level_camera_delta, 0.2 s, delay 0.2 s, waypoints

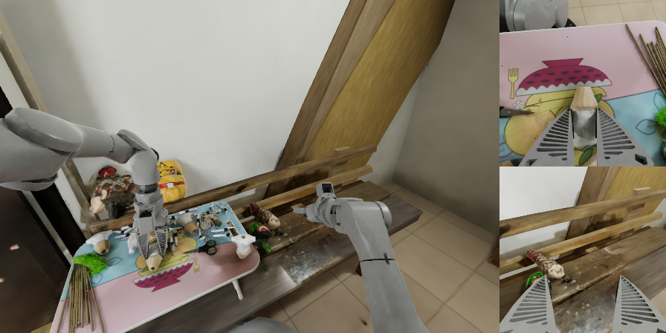R 248 574 628, 0 65 76, 100 1 -1, 119. L -329 608 449, -5 97 -24, -94 -13 -30, 41. Base. Camera 640, 0 50 86, 100 0 0

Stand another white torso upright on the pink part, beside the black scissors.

R500500500 L507461499501499500496 B500500500
